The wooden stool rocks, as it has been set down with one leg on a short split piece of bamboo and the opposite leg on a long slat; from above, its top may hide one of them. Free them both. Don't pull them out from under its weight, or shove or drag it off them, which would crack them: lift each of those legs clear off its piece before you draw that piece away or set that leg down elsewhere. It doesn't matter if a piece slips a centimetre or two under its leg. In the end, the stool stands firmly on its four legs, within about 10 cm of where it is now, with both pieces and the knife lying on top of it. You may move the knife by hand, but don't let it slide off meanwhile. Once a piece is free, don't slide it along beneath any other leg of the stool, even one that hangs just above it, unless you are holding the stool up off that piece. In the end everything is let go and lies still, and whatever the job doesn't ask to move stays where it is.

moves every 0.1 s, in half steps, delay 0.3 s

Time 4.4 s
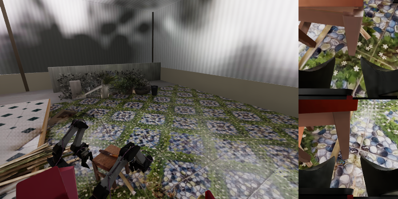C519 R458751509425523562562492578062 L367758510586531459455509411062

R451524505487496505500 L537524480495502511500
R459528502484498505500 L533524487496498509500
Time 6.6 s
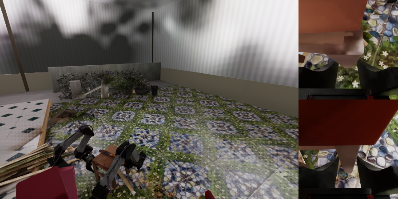C519 R445754516421525555556494583044 L378763501580534451446506416043

R499500497499500502470 L502498501500500500470
hold
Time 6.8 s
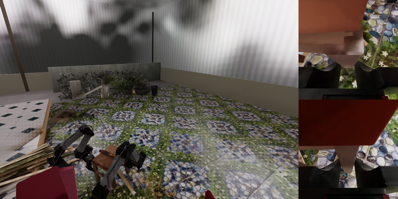C519 R445754516421526555556494583030 L378763501580534451446506416030

hold
R504494502502500501490 L499496497
R507488504504502500490 L498494495498502499490
R523460516512502497490 L494482486493506496490
R539432526520504496490 L489470477489508495490
R554396535529502494490 L488452470487512496490
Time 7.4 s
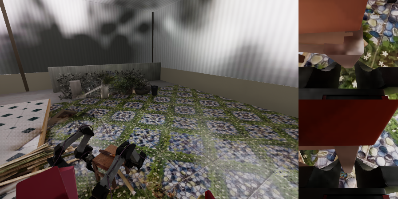C519 R445754516421526556556494583030 L378763501580534451446506416030

R567362544537504493490 L482436460483516494490
R579342548540504495490 L485418462482516491490
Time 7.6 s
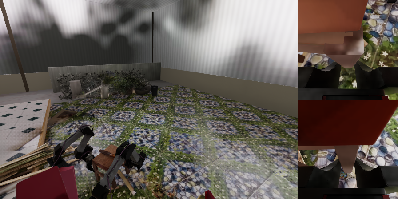C519 R445754516421525556556494583030 L378763501580534451446506416030

R591322551546504496490 L491408464481518489490
R594326553544504497490 L502400474483518489490
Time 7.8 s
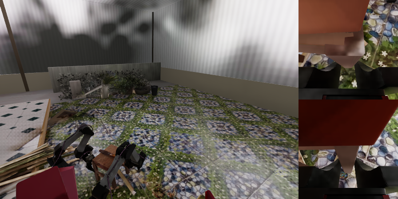C519 R445754516421525555556496583030 L378762501580535451446504416030

R596328554543504499490 L512398484486516487490
R595336556546502498490 L513404486489514486490
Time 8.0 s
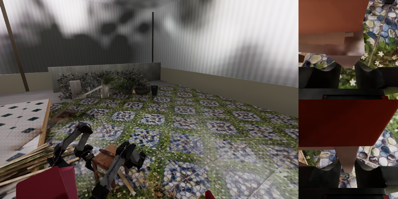C519 R445754516420524555556498583030 L378760501579536450446502416030

R592348549541504498490 L513412486489514486490
R588360543540504495490 L508426479486516487490
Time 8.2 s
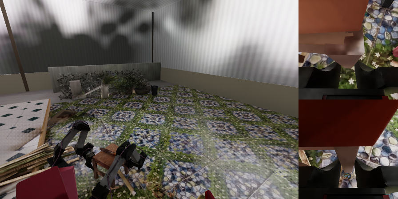C519 R445752516419522555557502582030 L378754501577538449446498416030

R588368539540506495490 L503438475485516486490
R583374539542506492490 L500450473486516484490
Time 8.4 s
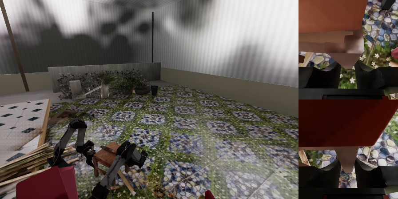C519 R446749517419520555556503583030 L379751502577539449446497416030

R581378535540506491490 L497456470486516484490
R580380532537506492490 L496456467484516483490
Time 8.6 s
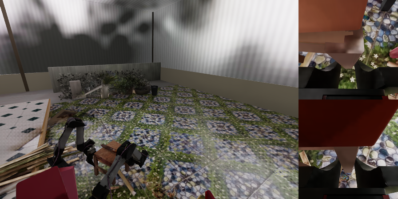C519 R447747518418518555556504583030 L380747503576540449446496416030

R580380532537506492490 L496458467482516482490
R580380532537506492490 L494458466482516482490
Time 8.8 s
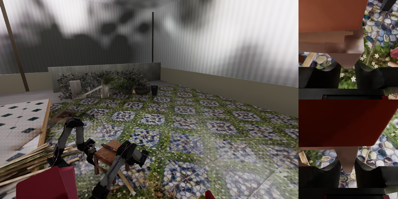C519 R448747518418518555556503583030 L380746503576541450446497416030

R580380532537506492490 L494458466482516482490
R580380532537506492490 L494458466482516482490
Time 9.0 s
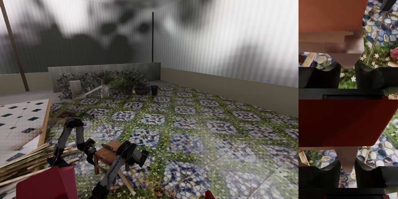C519 R448747518418518555556503583030 L381746504576541450446497416030

R580380532537506492490 L494458466482516482490
R578388532533508492490 L494456472483516480490
R576398531527510491490 L495452478483518476490
R577402538525514490490 L495456488484520474490
R577406542523516489490 L495460497484520474490
R580410546519520489490 L495464511485520472490
R581416549514524489490 L494468517484518474490
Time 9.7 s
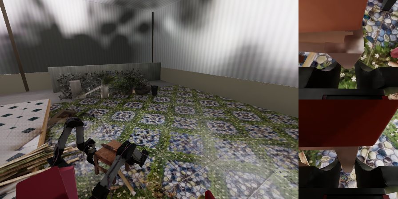C519 R448746519419517556557503582030 L381746504576541450446497416030

R585414557518528486490 L496472531486516473490
R592412563519530485490 L497476538488514474490
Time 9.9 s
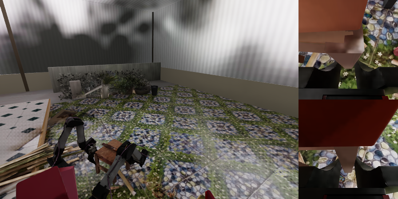C519 R449746521420517557558501581030 L381747508575541449444499417030

R595412565519532485490 L495480542488510479490
R600408569522532482490 L492486543490506484490
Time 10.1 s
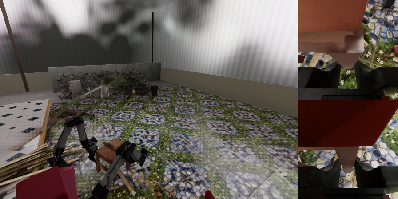C519 R449745524421517559560501580030 L381746512574541447442499419030

R603410568525534481490 L491494542491504487490
R606410570526534479490 L489500541491502491490
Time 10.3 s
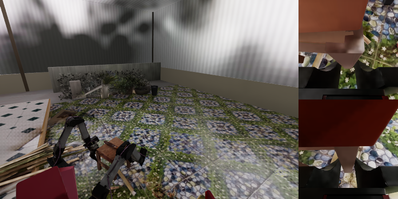C519 R450745527424517562563500578030 L381746517572541444439499421030

R608418566527532477490 L488510534490500493490
R610422567529530477490 L488520530488498497490
